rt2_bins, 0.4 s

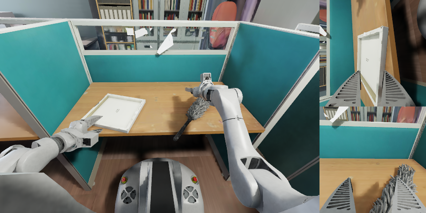R 510 -233 125, 89 -1 -45, 0 -100 3, 119. L 246 321 66, 87 -17 -47, -47 7 -88, 63. Base. Camera -230 25 561, 78 -2 -62, -1 -100 2

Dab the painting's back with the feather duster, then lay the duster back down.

0 128 128 128 128 128 128 2 112 132 151 115 126 130 116 128 128 128
